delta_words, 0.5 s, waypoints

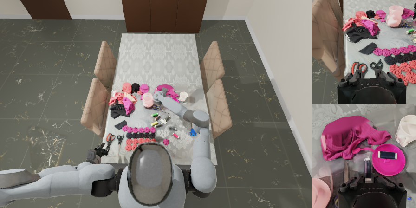R 77 1268 766, 19 90 38, 90 -1 -43, 18. L -354 1174 365, 14 67 73, 98 0 -18, 33. Camera 1306, 0 86 51, 100 0 0

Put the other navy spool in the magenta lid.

R left 5 up 15 tipaway 0 close 18 L right 0 tipaway 0 open 1
